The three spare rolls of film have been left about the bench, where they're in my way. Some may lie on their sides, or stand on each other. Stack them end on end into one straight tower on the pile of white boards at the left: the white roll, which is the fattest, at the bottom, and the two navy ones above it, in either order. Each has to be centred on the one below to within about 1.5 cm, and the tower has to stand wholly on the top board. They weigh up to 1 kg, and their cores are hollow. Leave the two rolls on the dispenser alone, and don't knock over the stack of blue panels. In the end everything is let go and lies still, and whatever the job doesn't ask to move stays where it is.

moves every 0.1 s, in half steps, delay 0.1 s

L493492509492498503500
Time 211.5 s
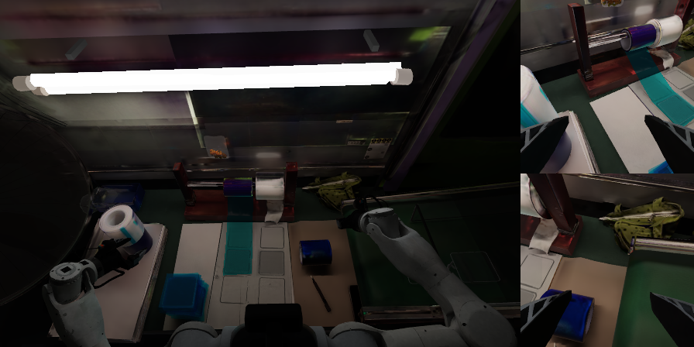C551 R579740380488581557598500522080e618682273 L374736358541557572587500451080e387728252

L484484516487494506500
L473474527479492511492
L466472536471488513492e456396535
L461472543468488516492e459378547
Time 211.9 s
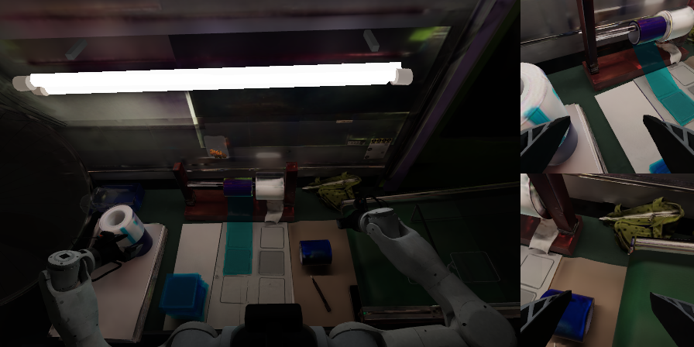C551 R579740380488581557598500522080e618682273 L369731363533568565590498456073e383716258

L459482541466488516500
L457488541465488514500
L460492539469488512500
L469498526479490509500
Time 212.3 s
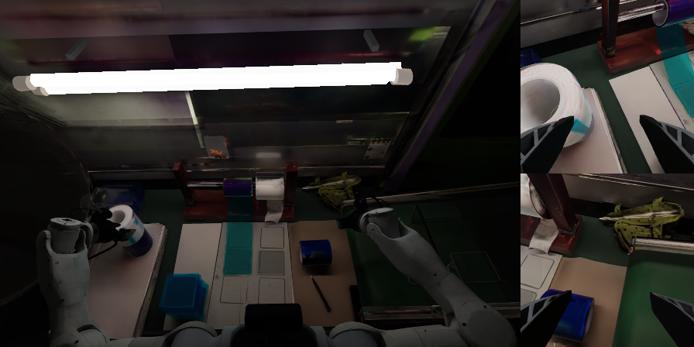C551 R579740380488581557598500522080e618682273 L362727372521584550593498464069e378695270

L474504519483492508500
L476504519483494508500
L480502518485494508500
L483504512488494503500
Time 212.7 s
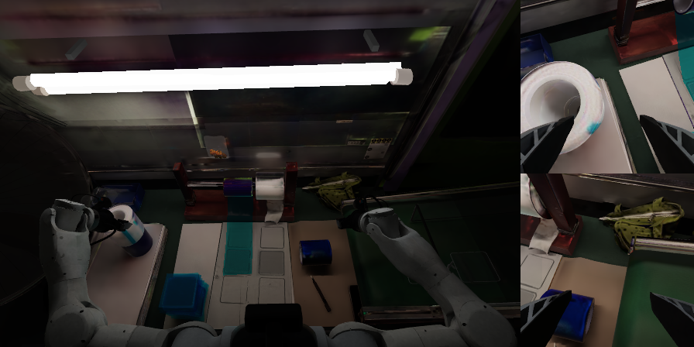C551 R579740380488581557598500522080e618682273 L357727376514590541595500469069e380684280

L487506510490496503500
L493504505494498503500
L495504505496500500500
L493504505494498501500e513476521
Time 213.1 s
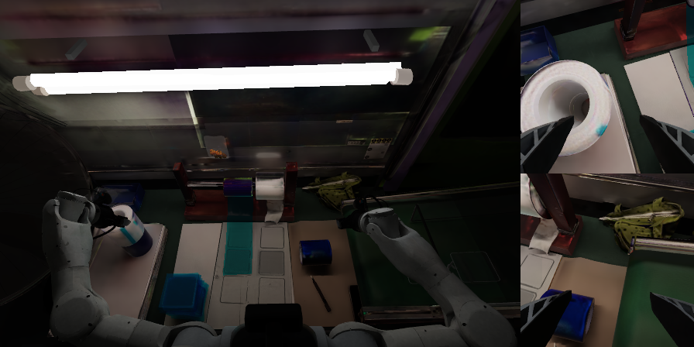C551 R579740380488581557598500522080e618682273 L355727378512592537595500470069e383679285

L493504507494498503500e515472522
L487500506495498505500
L487500506494496503500
L495502505
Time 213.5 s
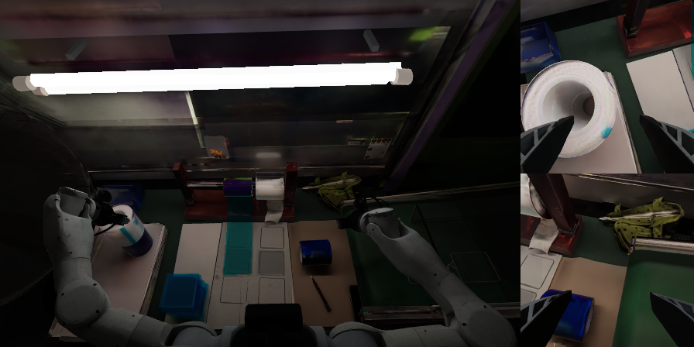C551 R579740380488581557598500522080e618682273 L354727379510594534596500472069e385676289

L498504500
hold
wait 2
L502522504
L503542510
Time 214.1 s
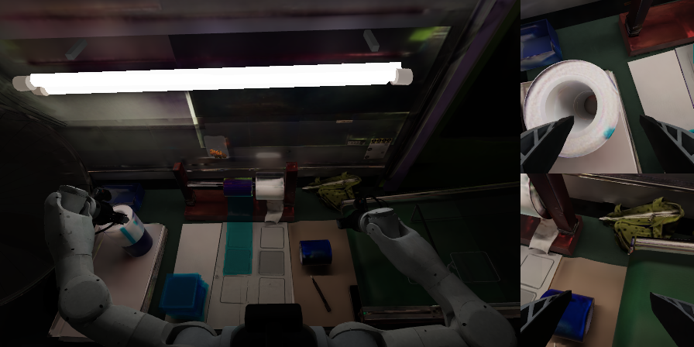C551 R579740380488581557598500522080e618682273 L354729380510594533596500472069e385676291

L504560516
L506568517
L506570517
L506570517
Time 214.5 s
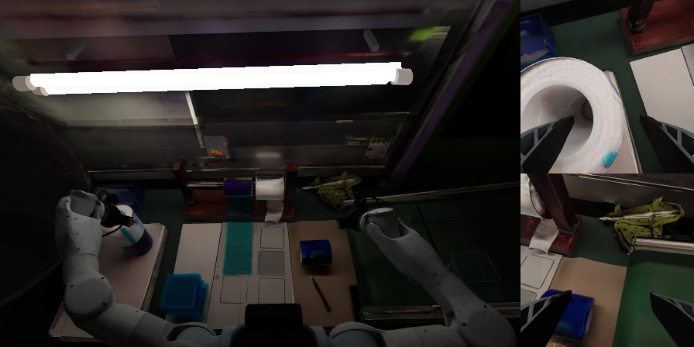C551 R579740380488581557598500522080e618682273 L355741384510594534596500472069e385680293

L506558515
L506548513
L501524508498500502460
L498508502498500502460
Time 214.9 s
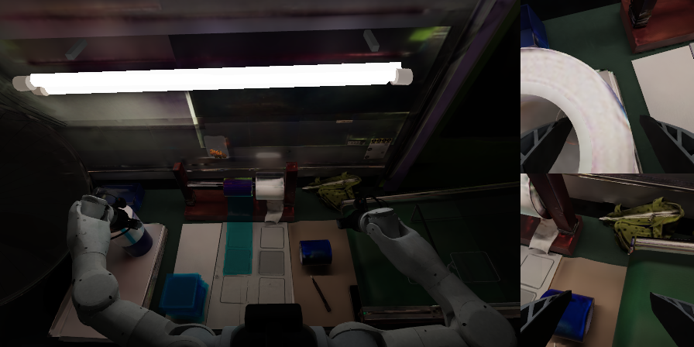C551 R579740380488581557598500522080e618682273 L356751386510594533596500472055e386683296

L498498502500500502460
L500500500500500500463
L500500500500500500464
L500500500500500500464
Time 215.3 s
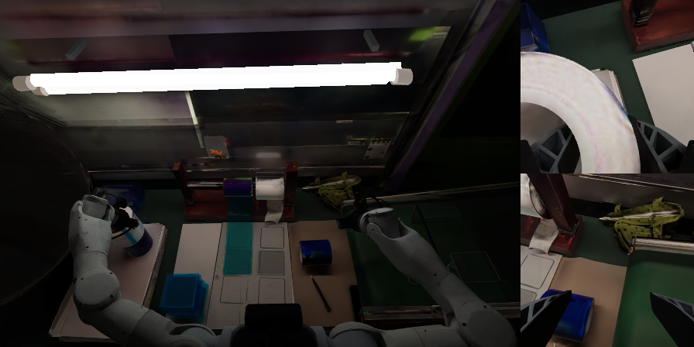C551 R579740380488581557598500522080e618682273 L356751386509594533596500472036e386683296

hold
L500486500
L500474500
L498456504
L499442508
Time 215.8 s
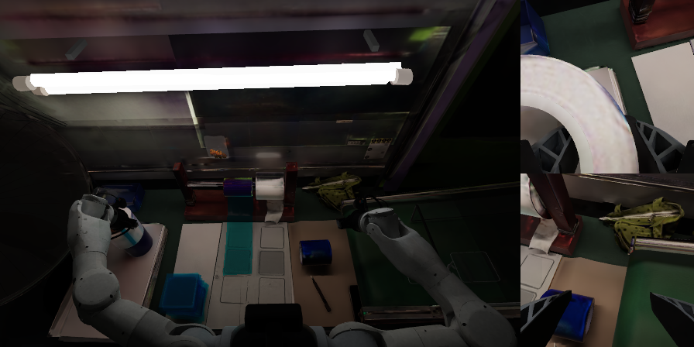C551 R579740380488581557598500522080e618682273 L356748385510595531596499472036e386682296

L501438512
L501442510
L499452508
L499460508
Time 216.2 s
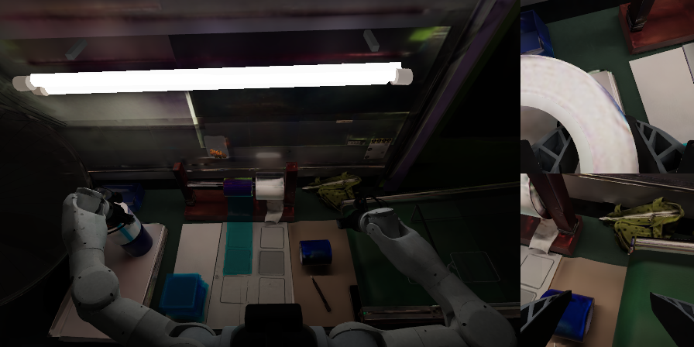C551 R579740380488581557598500522080e618682273 L356739385510594531596499472036e388679297

L499474506e506480503
L501482508e506484501
L497488506
L497488506
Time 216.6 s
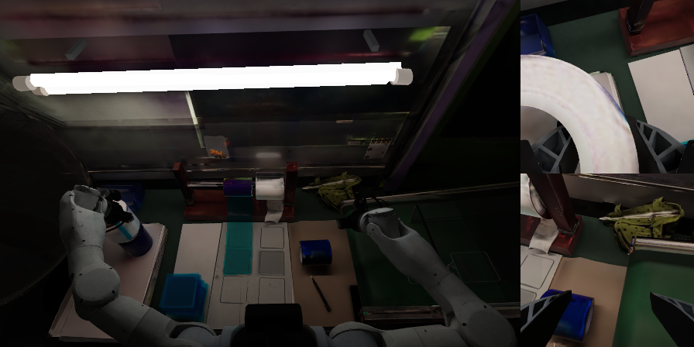C551 R579740380488581557598500522080e618682273 L356737385510594531596499472036e388677297

L499488506
L499488506
L501492506
L500494504
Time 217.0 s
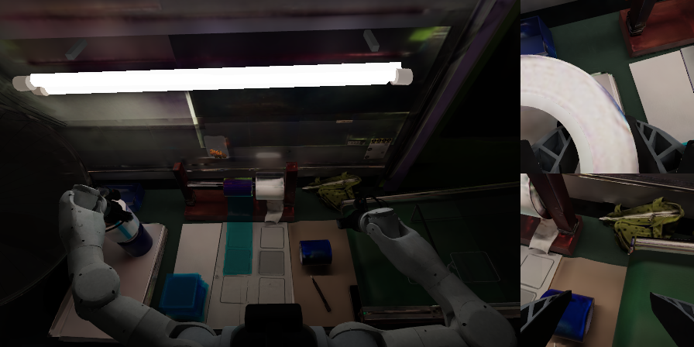C551 R579740380488581557598500522080e618682273 L355736386509594532596500472036e388676297

L500496502
hold
hold
hold
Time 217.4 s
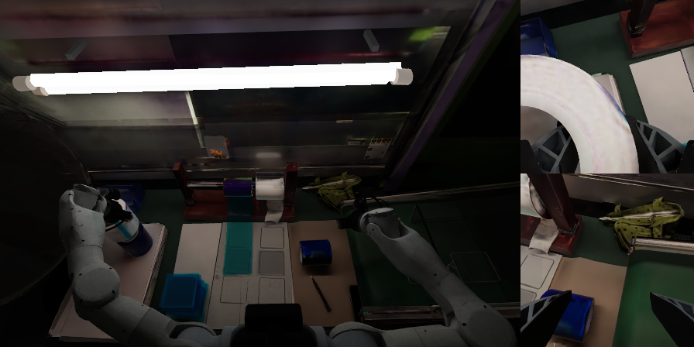C551 R579740380488581557598500522080e618682273 L356736386509594532596500472036e388676296

hold
L500488482500504496490
L499476462497506494490
L497476442497508492490
L498478434497510490490
L498480436497510488490
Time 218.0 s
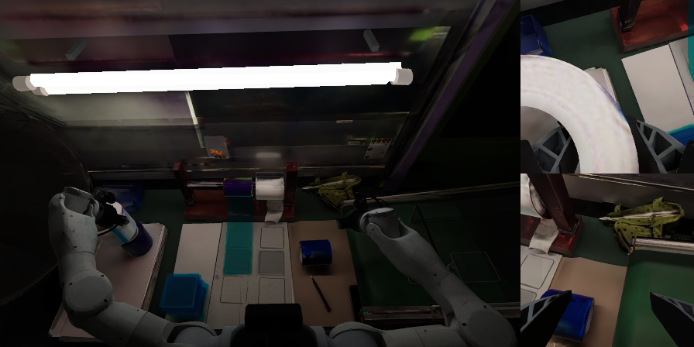C551 R579740380488581557598500522080e618682273 L355731375516594529594494466036e385676290

L498492436499510492490
L498506432501510494490
L502512429501510492490e480518434
L505504459501508494490e492500463
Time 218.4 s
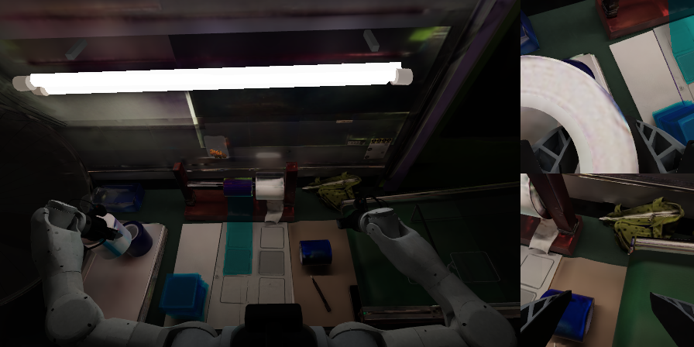C551 R579740380488581557598500522080e618682273 L354732361523594527591490459036e381679278

L501512460502506498490
L498526446502506498490
L503534441504508496490
L506514467506506497490
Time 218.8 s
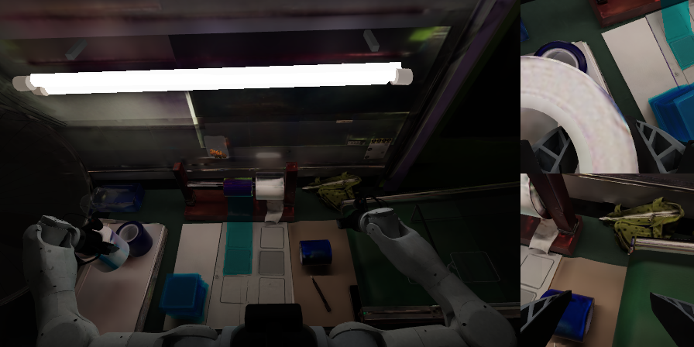C551 R579740380488581557598500522080e618682273 L353737351525593526589489455036e379682268

L500520464506504501490e505474453
L494534450502506504490e510454448
L488546435498504504490
L493534457
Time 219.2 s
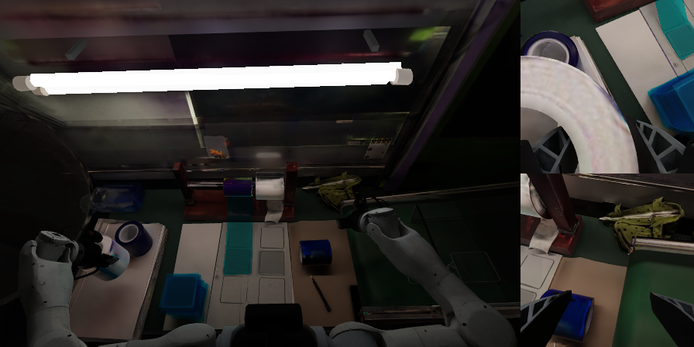C551 R579740380488581557598500522080e618682273 L352743343524593529587493451036e380679259

L495536460498502502490
L493544459503502506490
L492556447499502506490
L496536464
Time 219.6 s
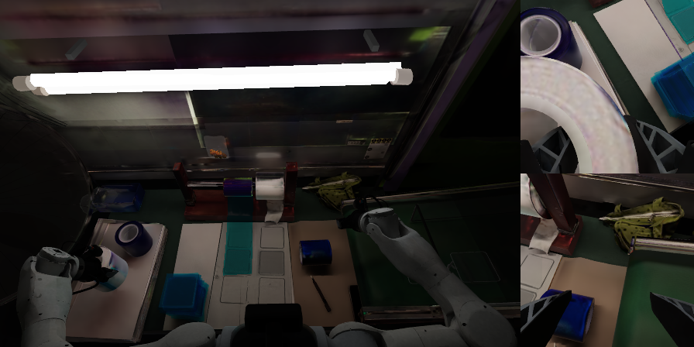C551 R579740380488581557598500522080e618682273 L351751335521593529586496449036e381676253

L498538468498500502490
L494550464503502506490
L492564451499502506490
L498540468e505488495
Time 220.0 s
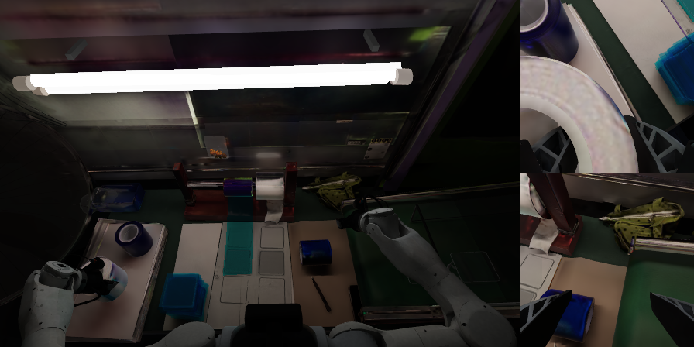C551 R579740380488581557598500522080e618682273 L349761328518594530585500448036e382674250

L499544478e502494504
L496556480498500504490
L499564474
L502546482
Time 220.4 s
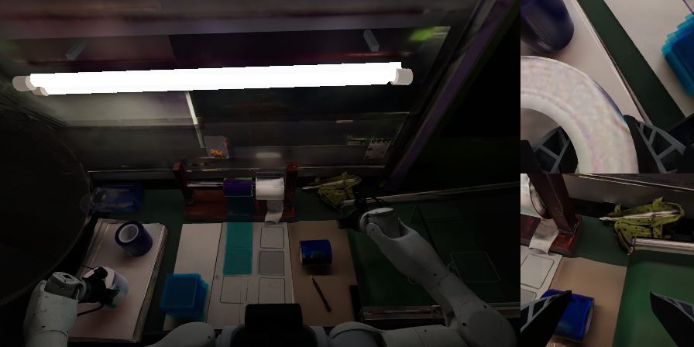C551 R579740380488581557598500522080e618682273 L348770324516594530585502448036e382674250

L501538490
L499534494
L502532496
L502526496
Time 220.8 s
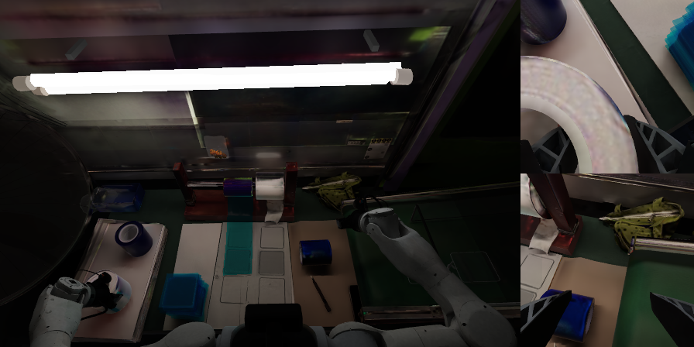C551 R579740380488581557598500522080e618682273 L349777324516594529585502448036e382676251

L500520496
L499518494
L499516494
L502516496
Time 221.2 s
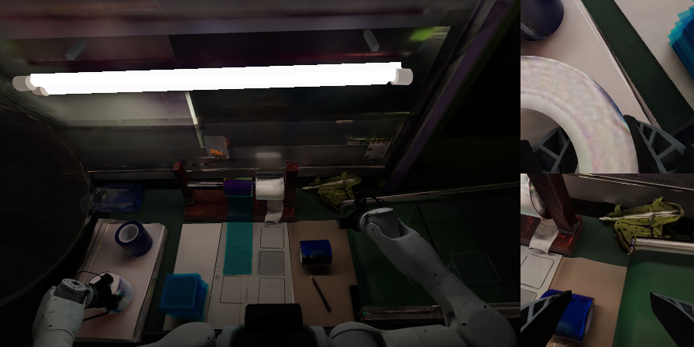C551 R579740380488581557598500522080e618682273 L349780324516594529585501448036e381678252

L500516496
L502516496
L499512494
L502506496
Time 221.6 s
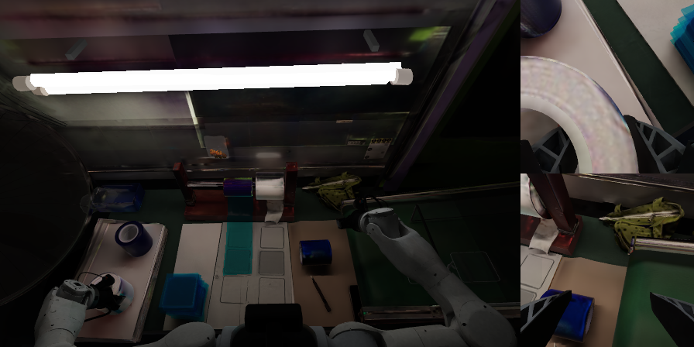C551 R579740380488581557598500522080e618682273 L349782324516594529585501448036e381678253

L500504496
L500504496
L500504496
L500504496
L500502496
hold
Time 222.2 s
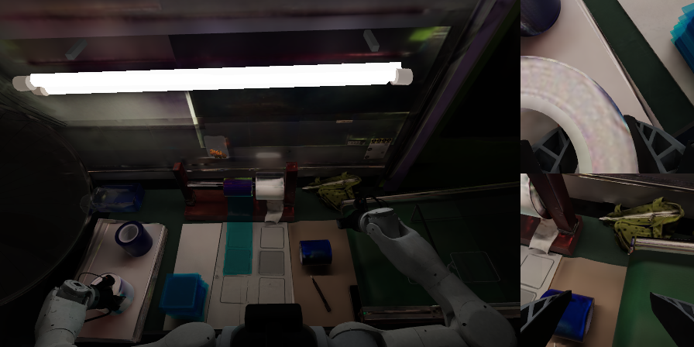C551 R579740380488581557598500522080e618682273 L349782323516594529585501448036e381678253

hold
L500500500500500502527
L500500500500500502527
L502500498500500500523
L506506497500500498505
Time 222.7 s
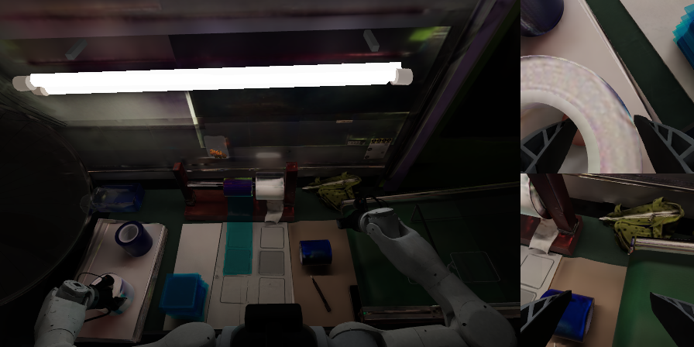C551 R579740380488581557598500522080e618682273 L348782324515594530586503448061e381678253

L506506497
L504504498
hold
L499486494
L497468490
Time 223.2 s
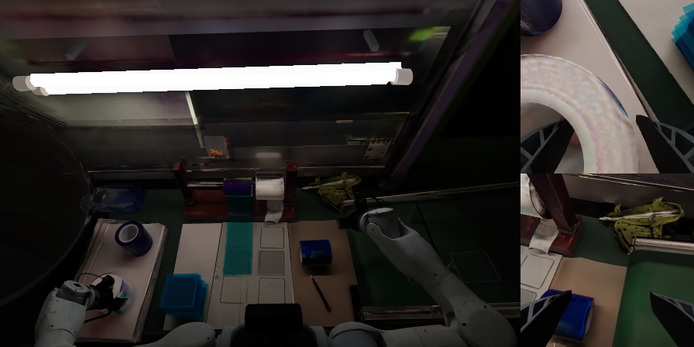C551 R579740380488581557598500522080e618682273 L349782323516594529585501448062e381677252

L488440485
L488426483
L486424484
L488428483
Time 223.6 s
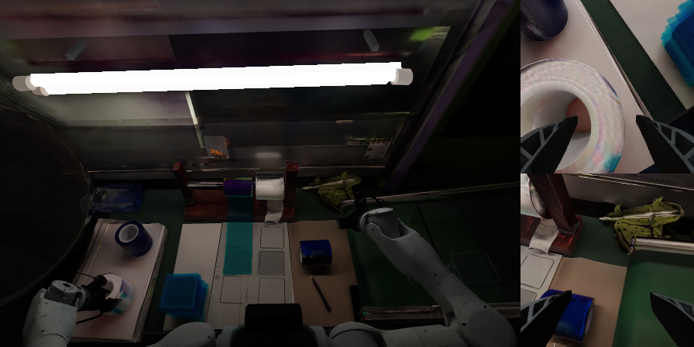C551 R579740380488581557598500522080e618682273 L347769319516594529586501448062e384672248

L488442487
L491458491
L496478496
L496490498
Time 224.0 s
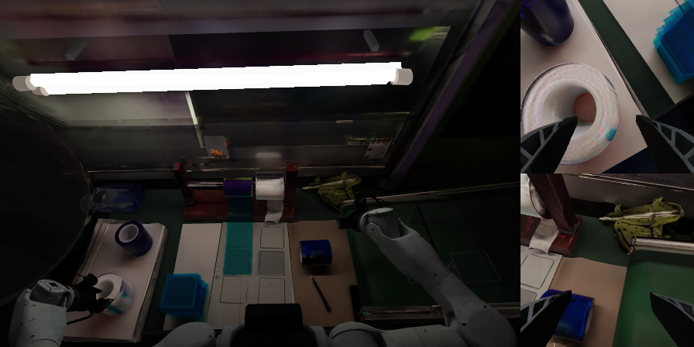C551 R579740380488581557598500522080e618682273 L346760317516594530586502448062e386669246

hold
hold
L521496506500504500500
L544492511500508498500
L562492517502510498500
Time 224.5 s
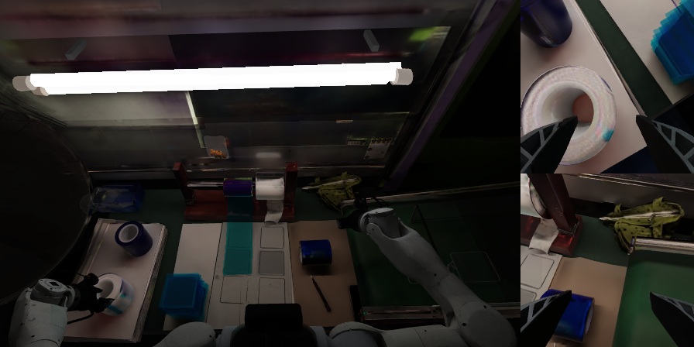C551 R579740380488581557598500522080e618682273 L350759318518594529584501446062e386667245

L566490516504510498500
L571490518504512496500
L571490518502512496500
L571490520502510498500
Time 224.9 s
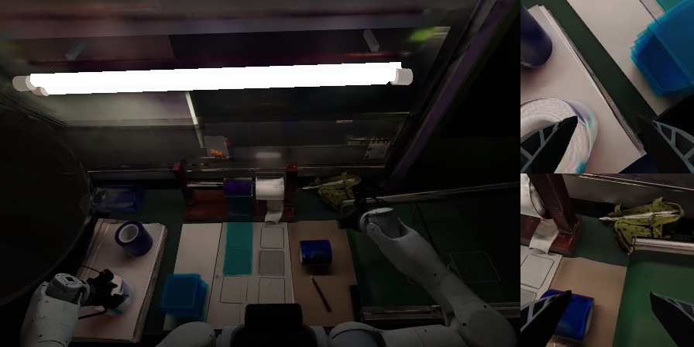C551 R579740380488581557598500522080e618682273 L364758321522593528580499440062e388665242

L571490520504510498500
L550492514504508498500
L548492512502508498500
L560490515502508496500
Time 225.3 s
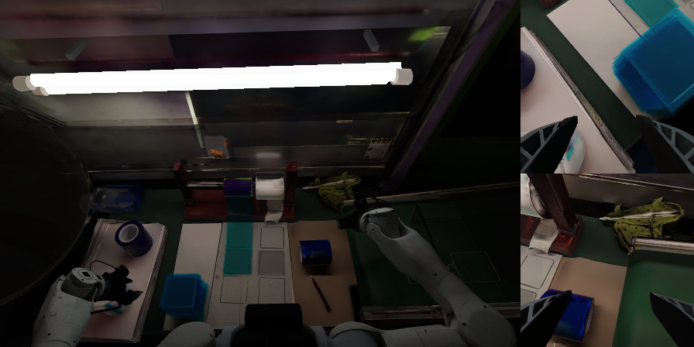C551 R579740380488581557598500522080e618682273 L376757324525593528576499435062e389664241

L573490520504510496500
L548492514502508498500
L550492512502508498500
L562492515502510498500
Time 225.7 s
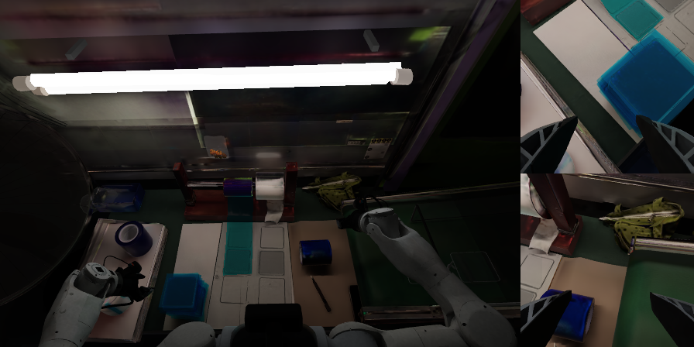C551 R579740380488581557598500522080e618682273 L387755327529592527572498431062e390664240

L573492518504512496500
L550492514504508498500
L550494514502508498495e499496508
L562494517502510496495e495498513
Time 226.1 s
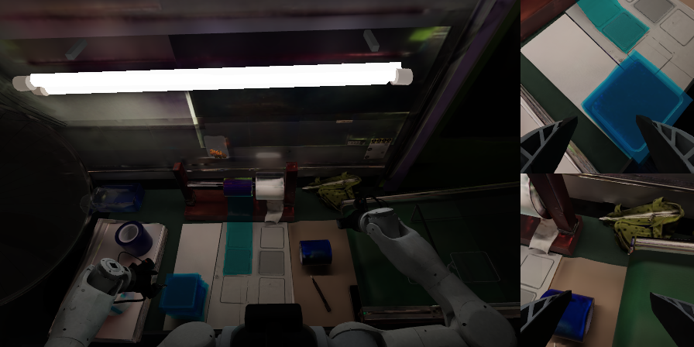C551 R579740380488581557598500522080e618682273 L399753330533591527567498426060e389665241

L574496515502512496500
L550496512502508498500
L552498512502508498500
L562500515502510496500
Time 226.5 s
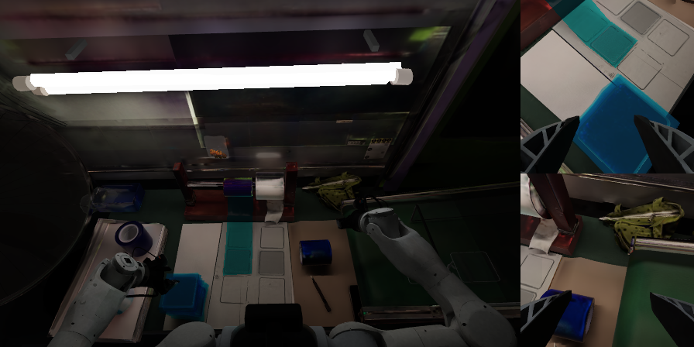C551 R579740380488581557598500522080e618682273 L410753333536590526563498422058e388666243

L577500517501512494500
L550500512502508498500
L552502510502508498500
L562504515502510498500
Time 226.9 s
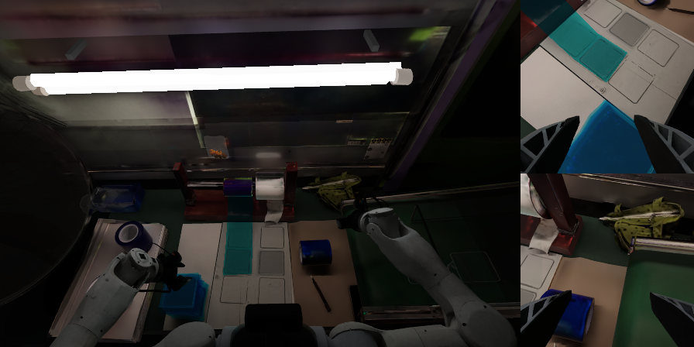C551 R579740380488581557598500522080e618682273 L422753336539589524557497418058e385670247

L576506515502512496500
L552504512502508496500
L552506510502510496500
L560510515502510496500
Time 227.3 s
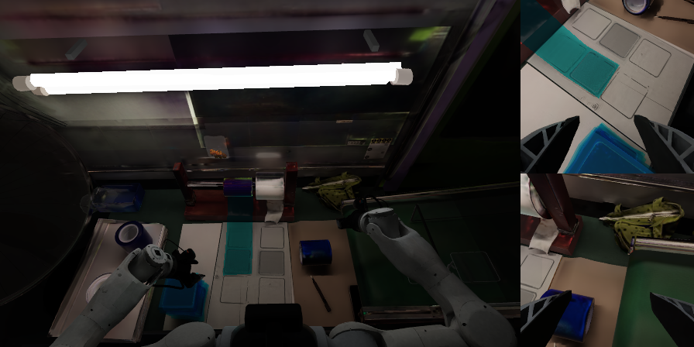C551 R579740380488581557598500522080e618682273 L434754339543587523552497414058e381676253

L572512516502512496500
L550508510502508498500
L552508510502508496500
L560514515502510498500
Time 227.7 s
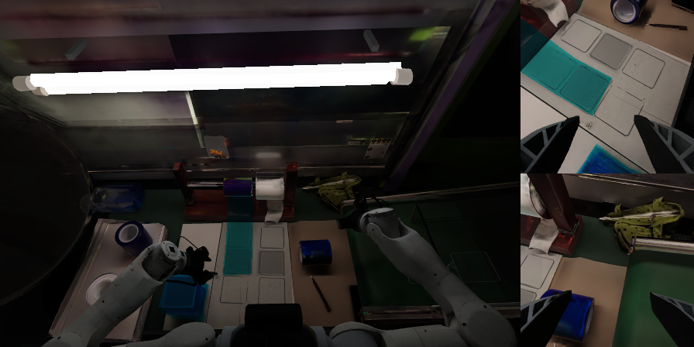C551 R579740380488581557598500522080e618682273 L446756341546586521546496411058e379685262

L572516516502512496500
L552510510502508496500
L550514510502508496500
L558520515502510496500
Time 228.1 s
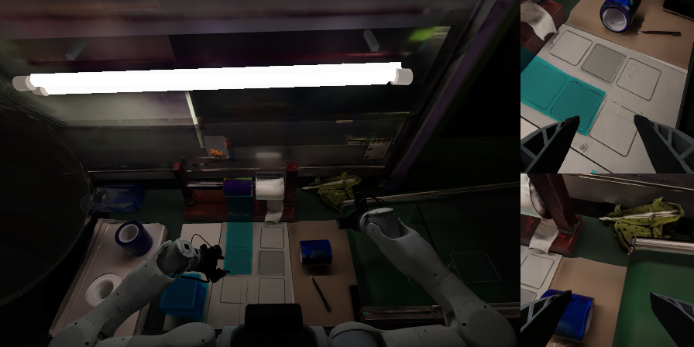C551 R579740380488581557598500522080e618682273 L457759344549585518540497408058e378698271

L570522514501512494500
L549514508502508496500
L549516508500506496500e518556536
L558522515502508498500
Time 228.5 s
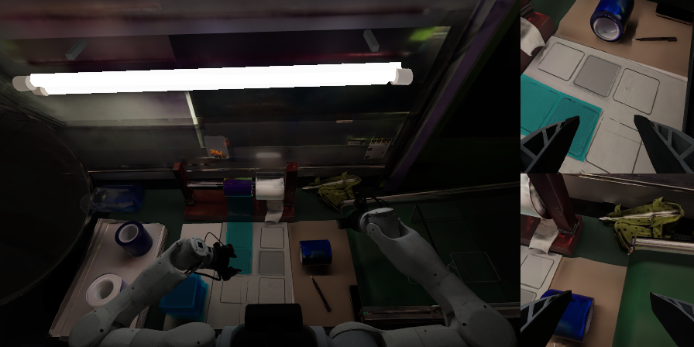C551 R579740380488581557598500522080e618682273 L469763347552584516534497406058e381710280

L570526512501512494500
L547518506500508496500
L545518509500508496500
L558522513502510498500
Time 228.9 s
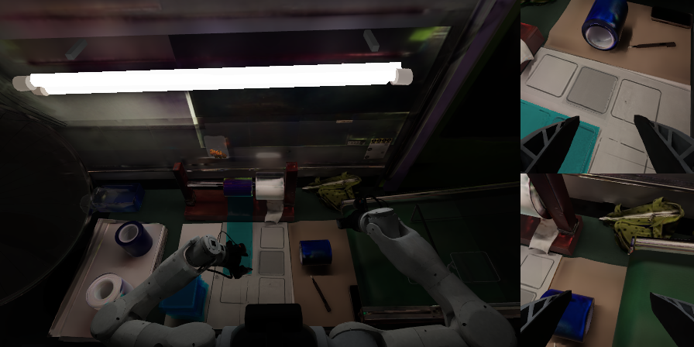C551 R579740380488581557598500522080e618682273 L480767350555582514528498404058e387720289

L568526512500512496500
L547518508500508496500e522510536
L546518511502506498500e522506536
L556522513502508498500
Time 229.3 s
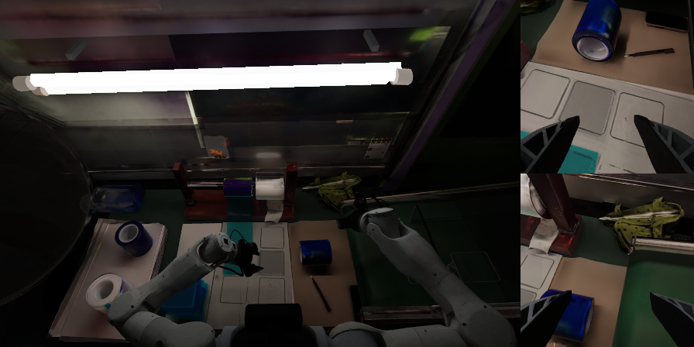C551 R579740380488581557598500522080e618682273 L491771352558581511522498402058e393725297

L568526514502512496500
L546520511502508498500
L545518509500508498500
L556522513502510496500
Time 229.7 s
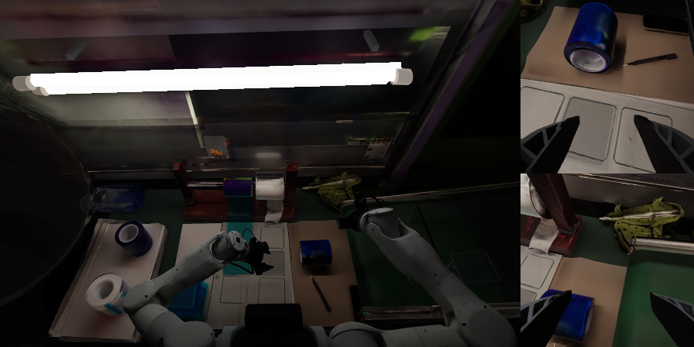C551 R579740380488581557598500522080e618682273 L502776355560580508515499401058e400729304

L568526512502512496500
L545520509500506498500
L541518507500506498500
L542518511502508498500e530496529
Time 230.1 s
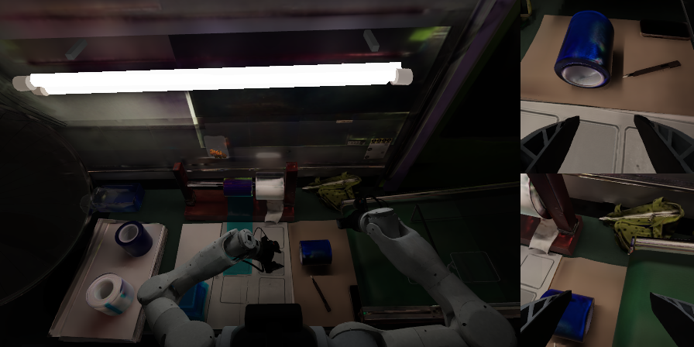C551 R579740380488581557598500522080e618682273 L513780357562578505509499400058e408732310

L541518507500508498500e530494529
L531514510
L527512507500504500500
L517508504
